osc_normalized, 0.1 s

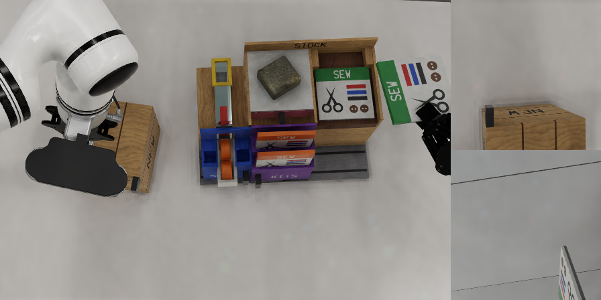R 400 -205 275, 75 66 -1, -8 7 -99, 6. L 399 218 148, 5 27 -96, 11 95 28, 0. Camera 165 10 905, 28 1 -96, 5 -100 0

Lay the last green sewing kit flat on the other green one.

[0.013, 0.031, -0.071, -0.011, 0.001, -0.019, 1.00, 0.000, 0.000, 0.000, 0.000, 0.000, 0.000, 1.00]
